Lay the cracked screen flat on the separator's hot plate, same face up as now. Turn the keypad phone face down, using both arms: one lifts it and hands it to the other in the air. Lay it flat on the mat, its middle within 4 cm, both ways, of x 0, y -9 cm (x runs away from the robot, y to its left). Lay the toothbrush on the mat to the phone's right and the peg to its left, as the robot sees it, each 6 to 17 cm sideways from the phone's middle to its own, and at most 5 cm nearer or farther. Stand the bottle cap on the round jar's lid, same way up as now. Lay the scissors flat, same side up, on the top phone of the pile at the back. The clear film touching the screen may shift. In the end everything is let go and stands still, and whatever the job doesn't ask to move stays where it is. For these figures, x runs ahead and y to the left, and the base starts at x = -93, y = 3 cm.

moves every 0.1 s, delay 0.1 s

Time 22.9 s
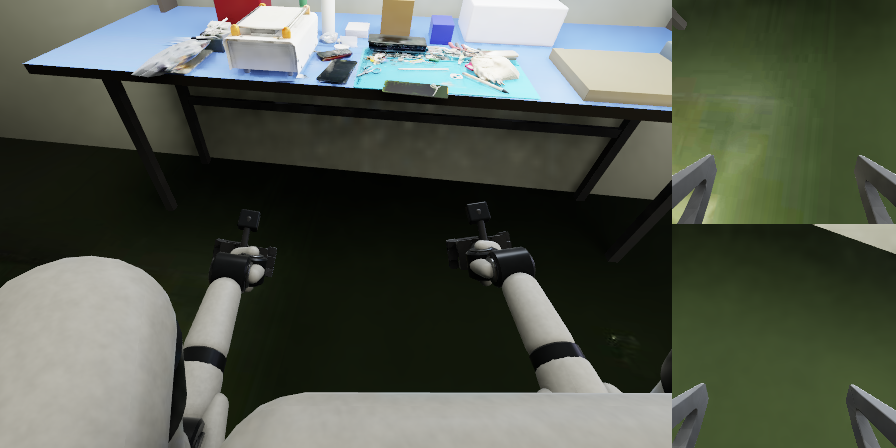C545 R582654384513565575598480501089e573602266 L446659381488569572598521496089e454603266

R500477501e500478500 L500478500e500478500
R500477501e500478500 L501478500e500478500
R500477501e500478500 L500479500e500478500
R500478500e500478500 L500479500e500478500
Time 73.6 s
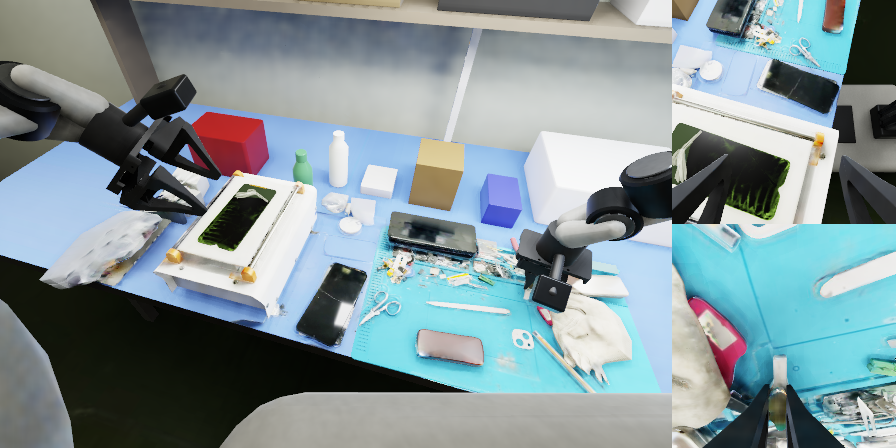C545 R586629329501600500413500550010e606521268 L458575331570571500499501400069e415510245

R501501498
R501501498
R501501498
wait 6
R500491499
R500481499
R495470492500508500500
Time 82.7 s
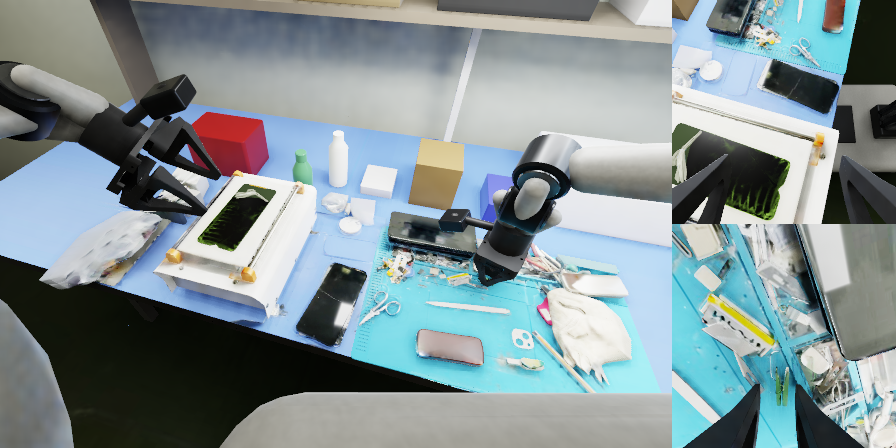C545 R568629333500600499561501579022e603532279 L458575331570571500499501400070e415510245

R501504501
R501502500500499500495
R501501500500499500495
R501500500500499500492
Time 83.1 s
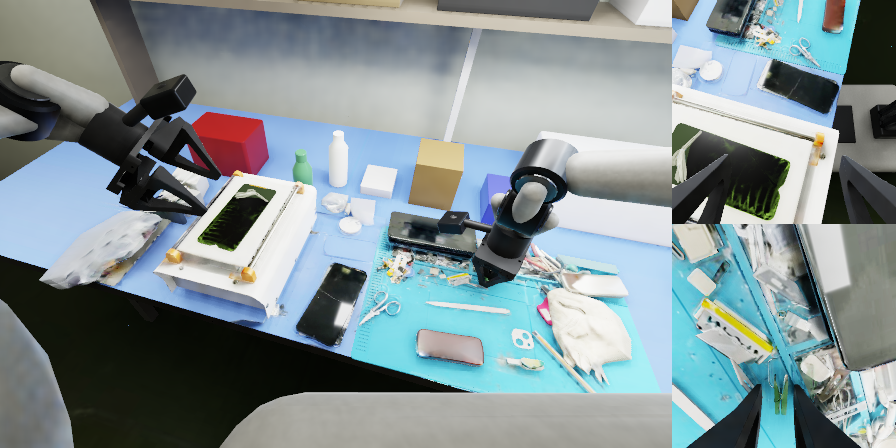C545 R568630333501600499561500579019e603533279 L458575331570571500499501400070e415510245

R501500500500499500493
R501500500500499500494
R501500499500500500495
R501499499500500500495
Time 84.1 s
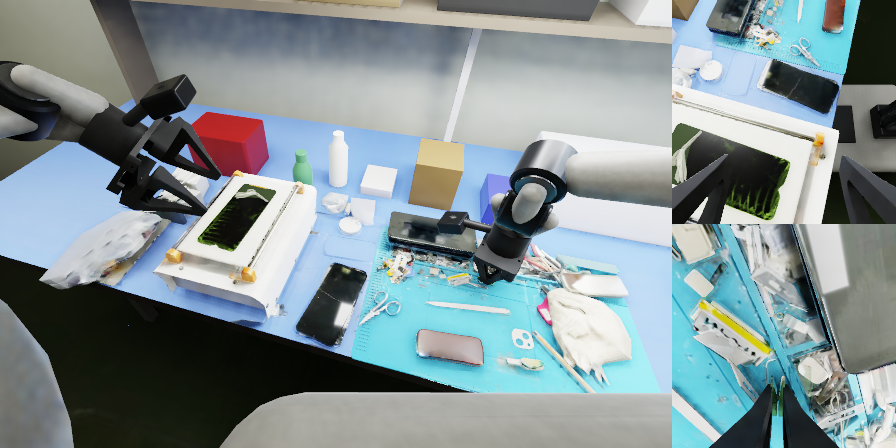C545 R568630334501600500560500580007e603533280 L458575331570571500499501400070e415510245

hold
R500489499
R500478499
R487469492500494500500
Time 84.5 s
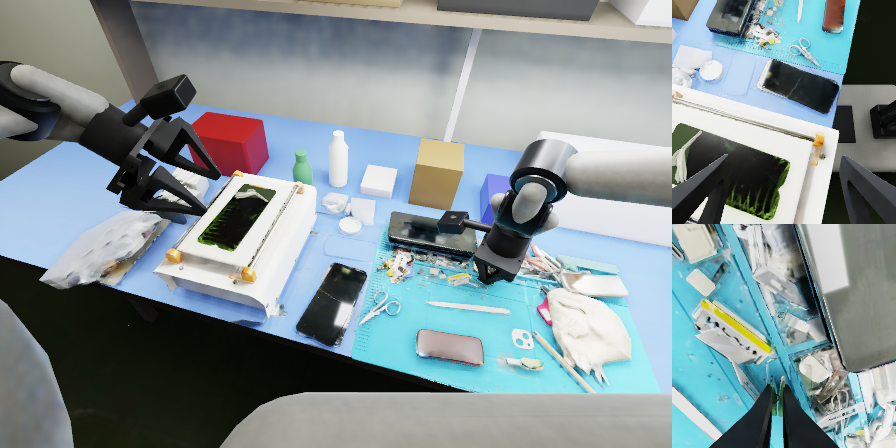C545 R568629333501600500560500580007e603532279 L458575331570571500499501400070e415510245

R476467485500488500500
R458479473499479501500
R449491469500474500500
R441496465500471500500
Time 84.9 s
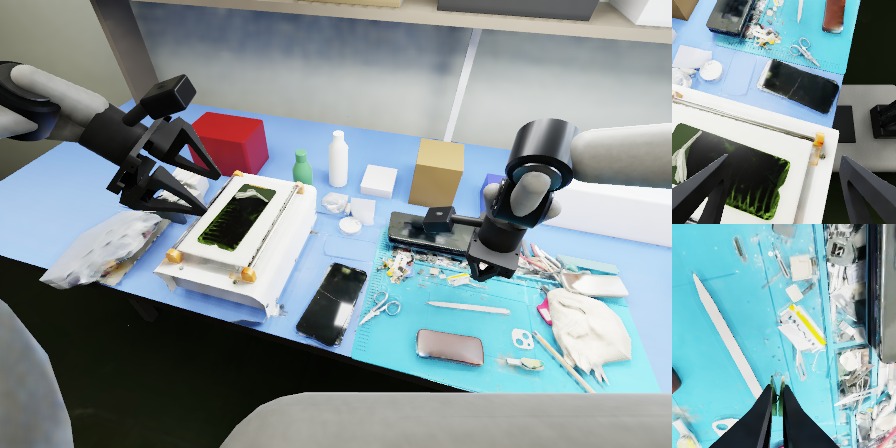C545 R557619326501600500543500590007e601526278 L458575331570571500499501400070e415510245

R439496465500470501500
R442495467500472500500
R443495468500472500500
R455506473500478500500
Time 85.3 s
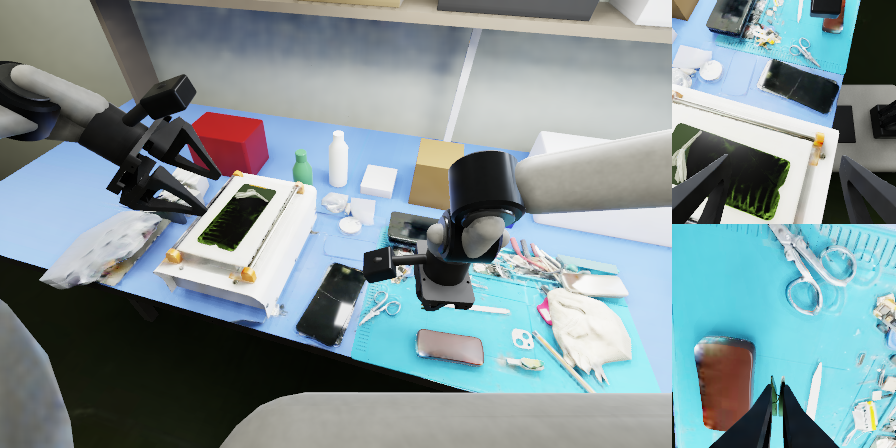C545 R530619311501600499499501600007e593527286 L458575331570571500499501400070e415510245

R468514480500484500500
R484518490500492500500
R495519498
R499514503
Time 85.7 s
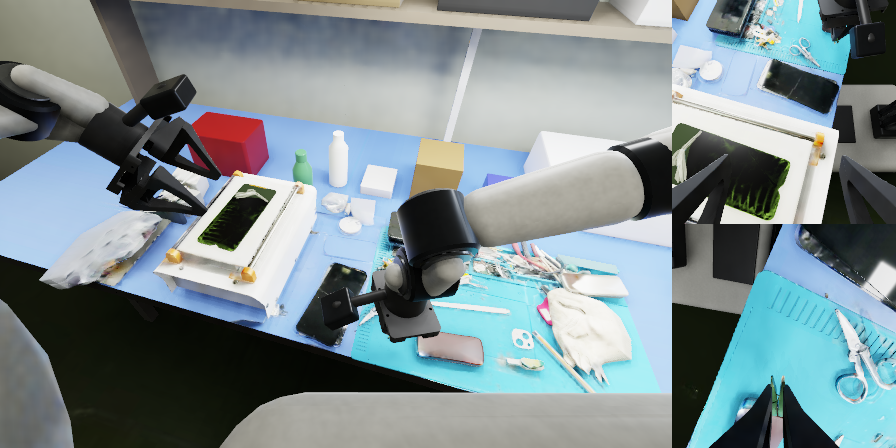C545 R522625305501600499485501599007e586530292 L458575331570571500499501400070e415510245

R499510500
R498505501
R499504502
R500502502501499500518
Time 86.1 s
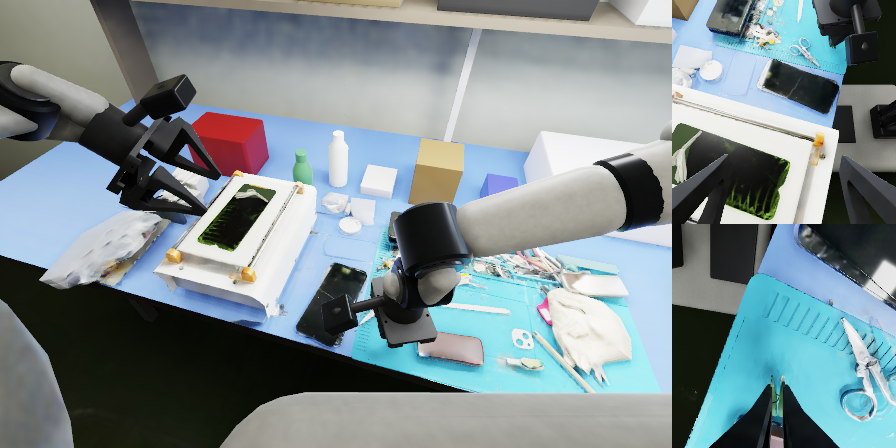C545 R522628305501600499485501599007e586533292 L458575331570571500499501400070e415510245

R500501501500499500518
R500500501500500500511
R500500502
R500499502
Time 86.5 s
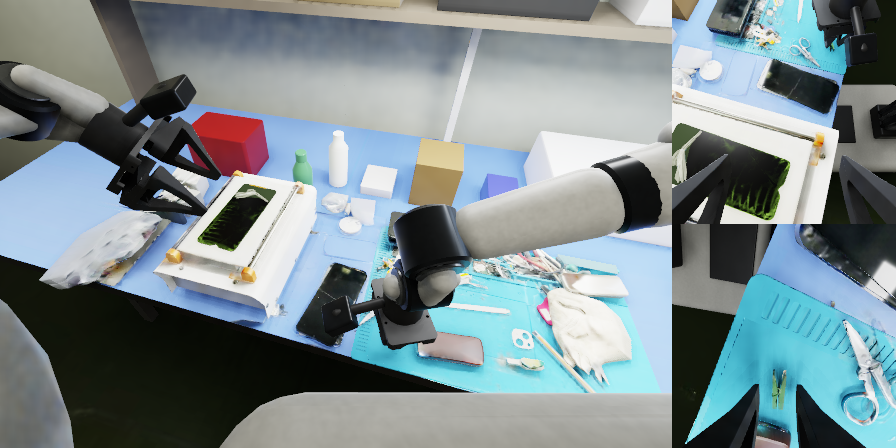C545 R522629305501600499485501599023e586533292 L458575331570571500499501400070e415510245

hold
R500490501500500500540
R500480501500499500540
R499470512500489500533
R502467523500480500514
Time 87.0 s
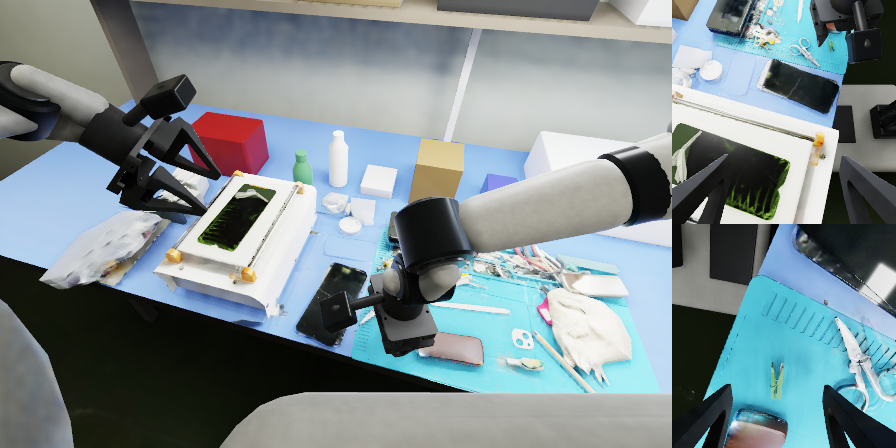C545 R521624305500600497479503598067e585527291 L458575331570571500499501400070e415510245

R505476536503475499505
R508488539503475499500
R507499529501479499500
R505502520500484498500
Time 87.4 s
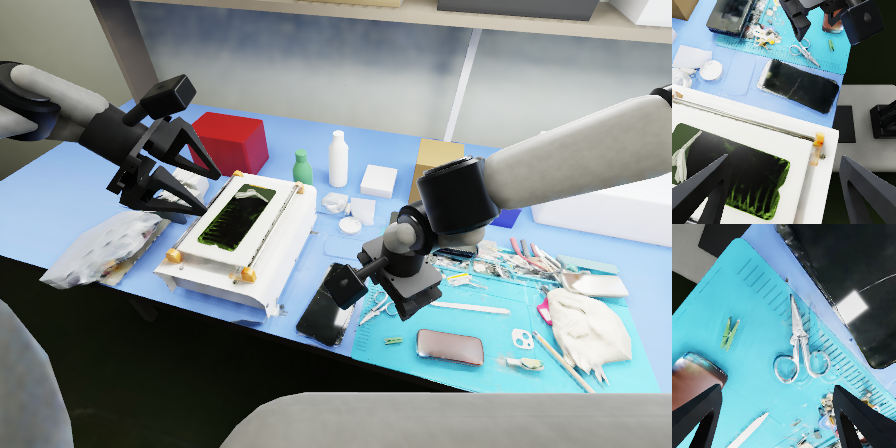C545 R521618318499600500446500584071e584514287 L458575331570571500499501400070e415510245

R504505512500491498500
R502507506500495499500
R501505501
R501502500
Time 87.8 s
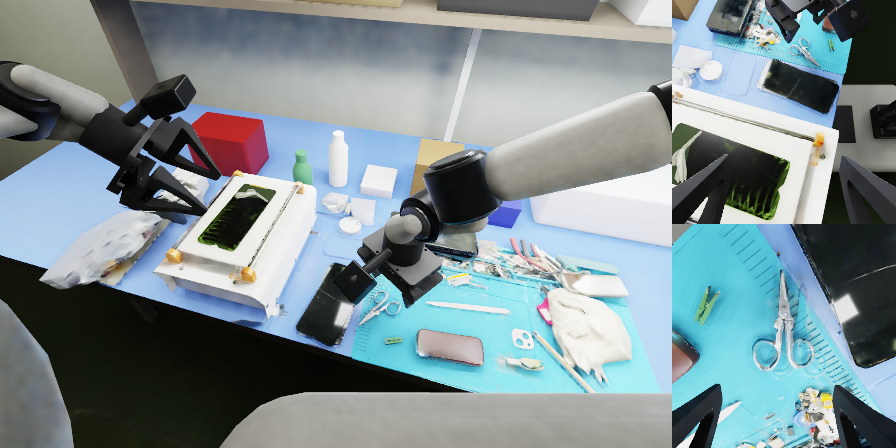C545 R523620322500600500439500579071e583515288 L458575331570571500499501400070e415510245

hold
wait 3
R499509500500498499500
R495518499500497499500
R494521497
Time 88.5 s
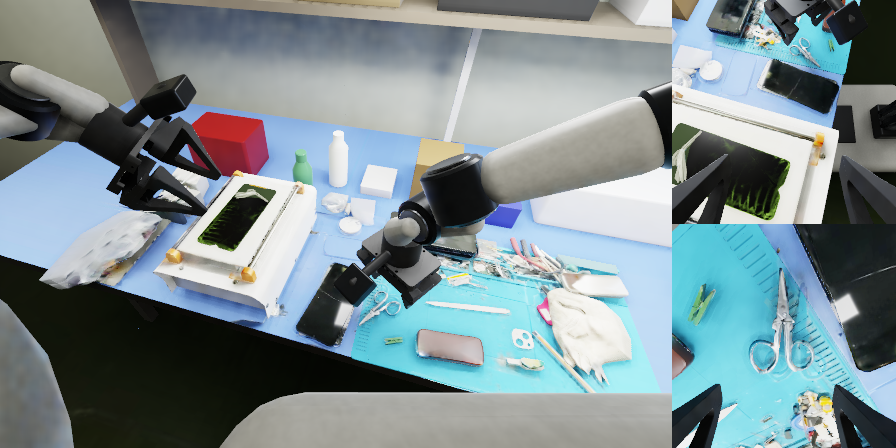C545 R522622322501600500438501578071e582516289 L458575331570571500499501400070e415510245

R495518498
R499512502
R500509502
R499505502
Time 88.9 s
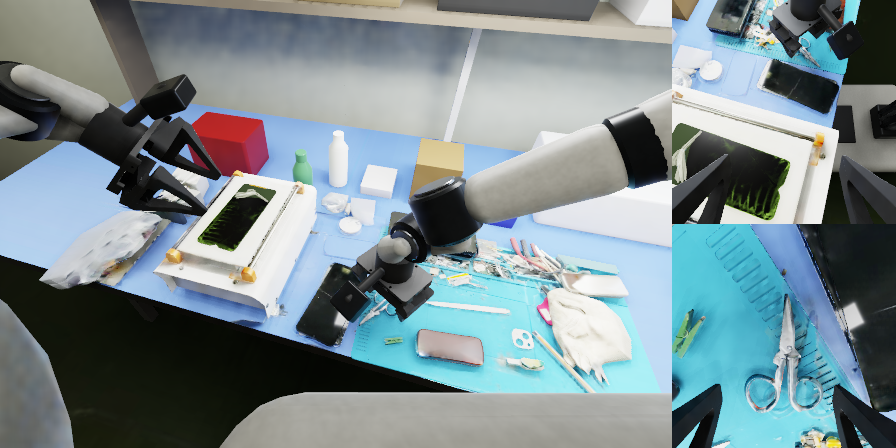C545 R521629321501600499436502577071e580521292 L458575331570571500499501400070e415510245

R500504502
R500502502501500500495
R501501502501500500495
R501501502501500500490
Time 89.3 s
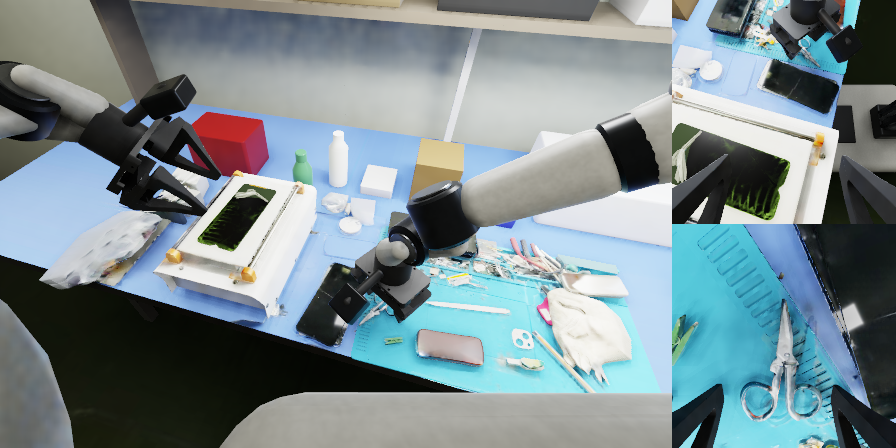C545 R521630321501600499436501577068e580522292 L458575331570571500499501400070e415510245

R502500501500500500490
R502500501500500500490
R502500501500501500490
R501500501500501500490
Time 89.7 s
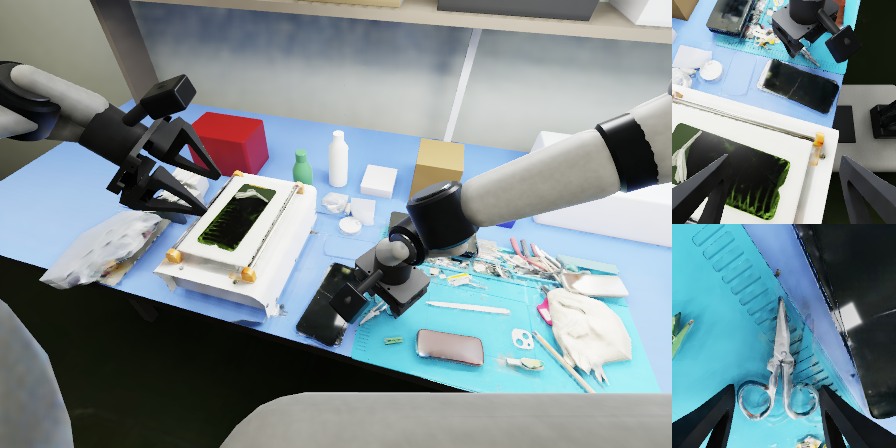C545 R521630322501600500436501577049e580522292 L458575331570571500499501400070e415510245

R501500500500500500490
R501500500500500500490
R501500500500501500495
R502500500500501500495
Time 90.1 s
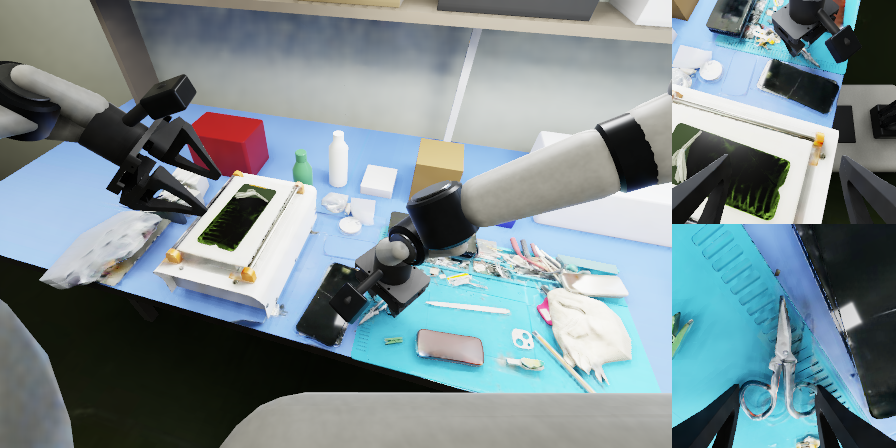C545 R521630322501600500436501577048e580521292 L458575331570571500499501400070e415510245

R501500500500500500495
R501500500500500500505
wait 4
R501489500
R501478500
R502463502500502500500
R501454505500503501500
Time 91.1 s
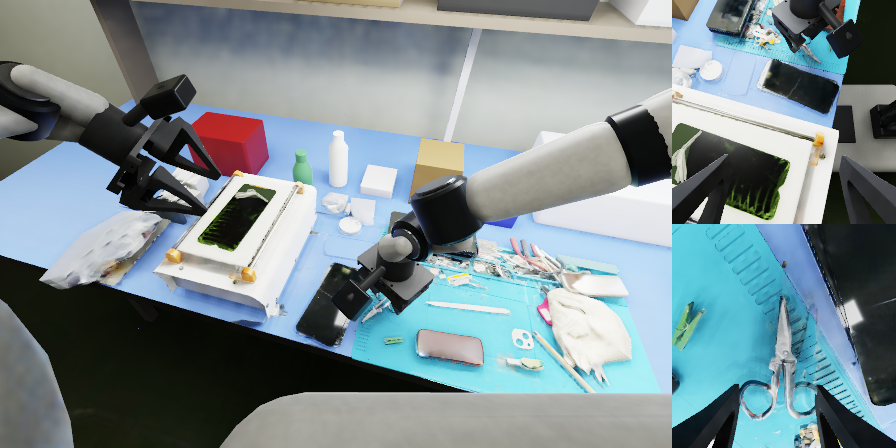C545 R522624322502600499437502577048e582518290 L458575331570571500499501400070e415510245

R515461523501512501500
R529473538500522501500
R541486550500529500500
R543492553500532500500
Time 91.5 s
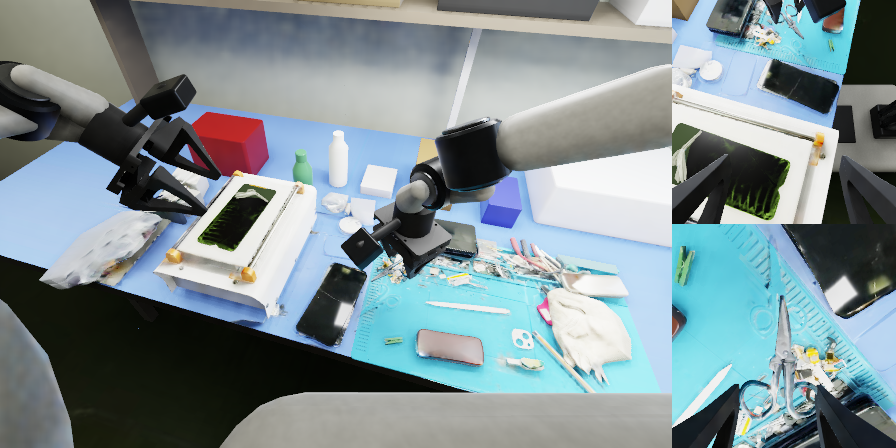C545 R532612336501600501458499591048e585513286 L458575331570571500499501400070e415510245

R541496549499531501500
R539497548498530501500
R531505539499524501500
R520514528499517501500
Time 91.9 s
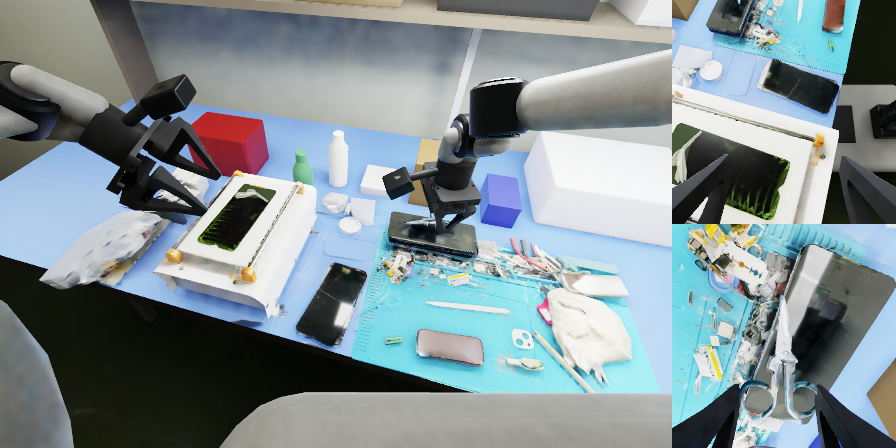C545 R549611355502600501496499600048e586517288 L458575331570571500499501400070e415510245

R503520510498508502500
R497519503499503501500
R495513501
R496508502e502510503
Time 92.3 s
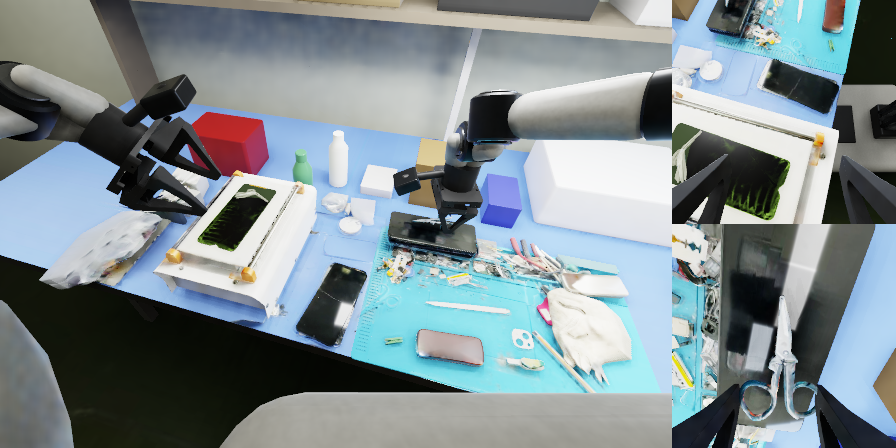C545 R552619359501600499506501600048e585524291 L458575331570571500499501400070e415510245

R499504502e503508501
R498502500
R497500499500500501518
R498498500500500501518
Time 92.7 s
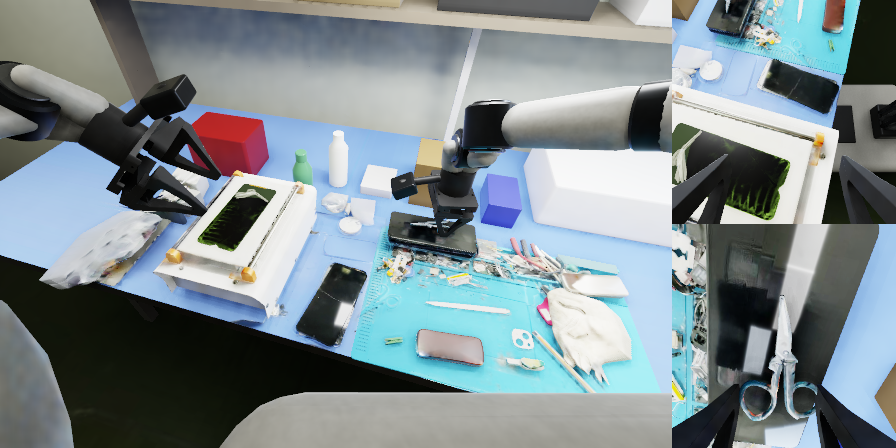C545 R552621360501600499507500600054e585526292 L458575331570571500499501400070e415510245

R498498500500500501511
R498498500
R498497501
R497497500
R497497501
R497497501
R497497501
R497497501
R497497501
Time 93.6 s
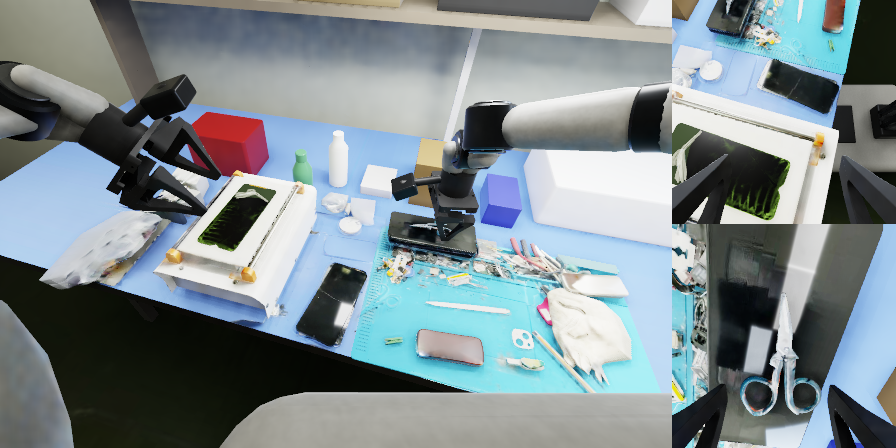C545 R552621360501600499507500600065e585527292 L458575331570571500499501400070e415510245

R498498500
R498498500
R498498500
R498498500
R499499499
hold
R501488499500499500495
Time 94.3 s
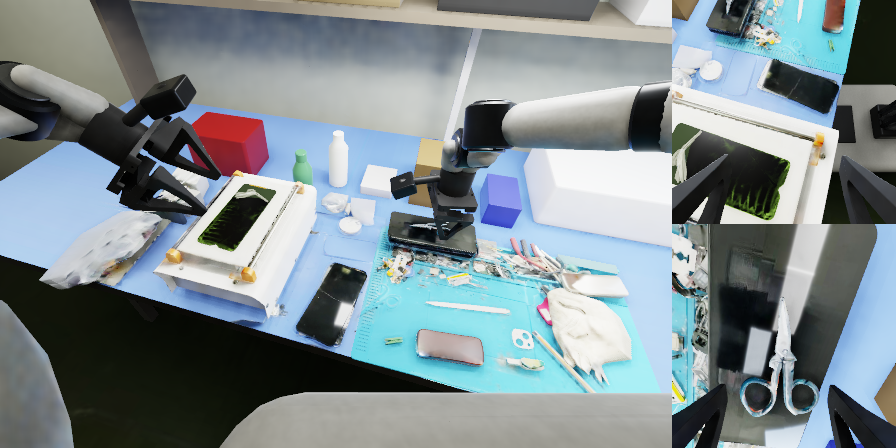C545 R551621360501600500507500600065e586526292 L458575331570571500499501400070e415510245

R503478498500498500495
R523479491500484499490
R542486484500471500490
R559494478500468498490
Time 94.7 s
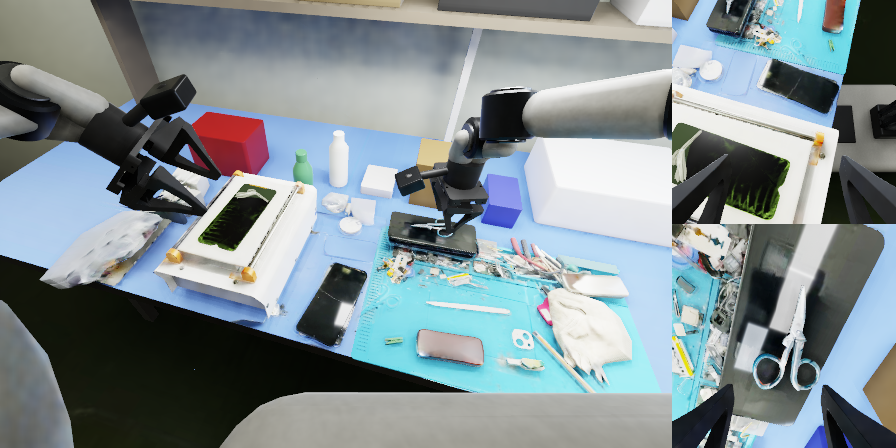C545 R554615357499600500488500599053e589522287 L458575331570571500499501400070e415510245

R561496477500468498490
R553495478499468499490
R552494481500469499490
R542503488501478499490
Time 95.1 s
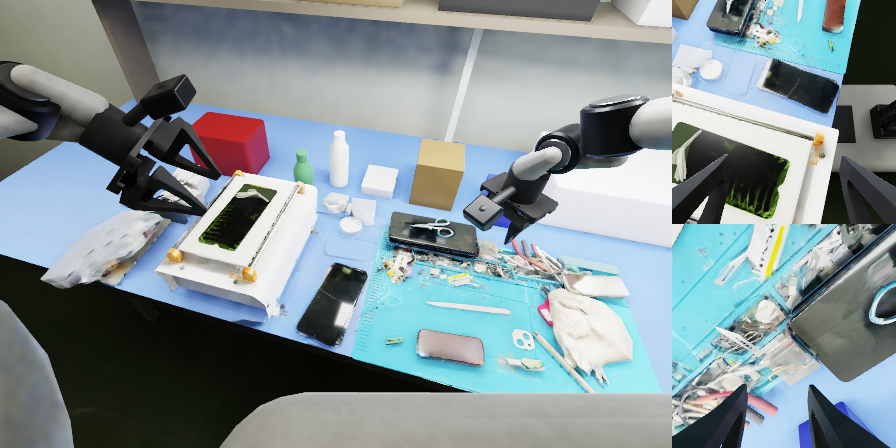C545 R578614346500600499437501578035e600517275 L458575331570571500499501400070e415510245

R530512491501487499494
R514515495500494500500
R504515496
R502508500
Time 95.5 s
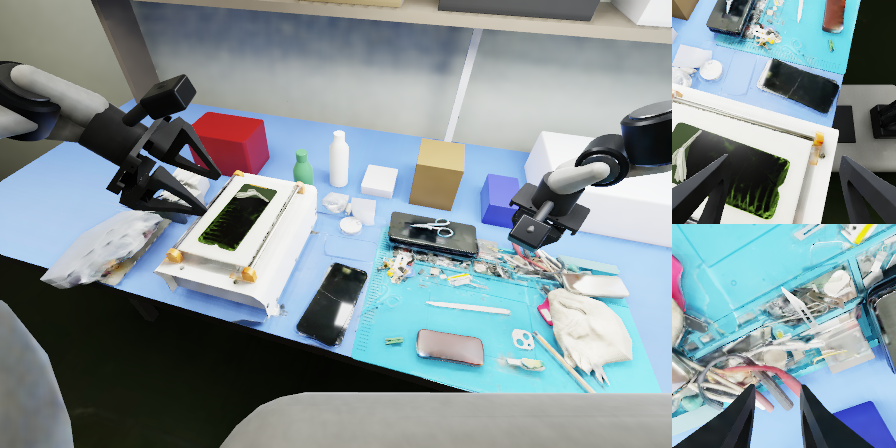C545 R586619344501600500429501570029e602518273 L458575331570571500499501400070e415510245

R501503501
Re503503500
R502500501
hold
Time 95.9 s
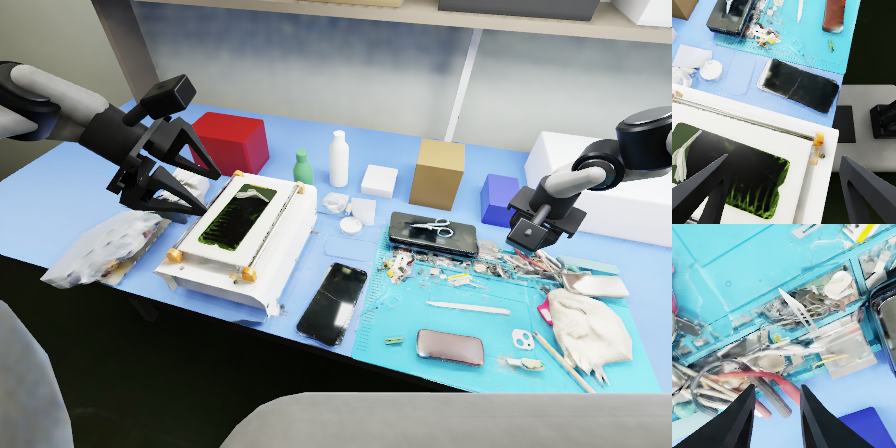C545 R585619345500600500428500570029e602519274 L458575331570571500499501400070e415510245

R502501498
R501501498
R501501498
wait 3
R501507495
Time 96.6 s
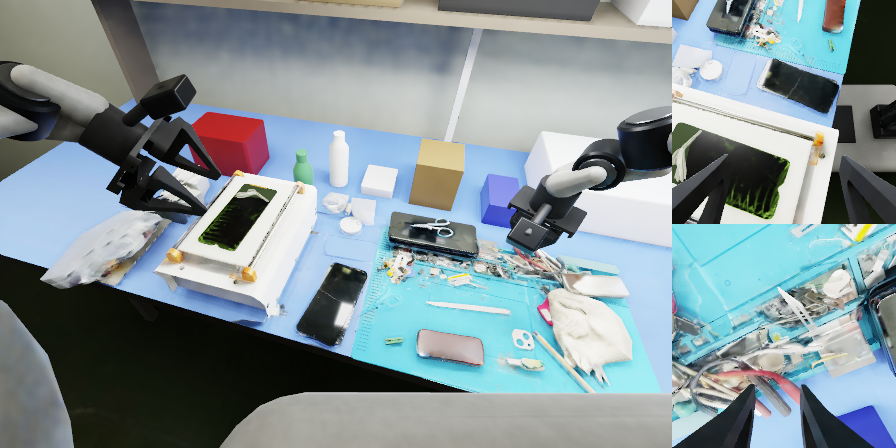C545 R585619344500600500429500570029e603520273 L458575331570571500499501400070e415510245

R500514491
R500518492
R500516496
R500510501
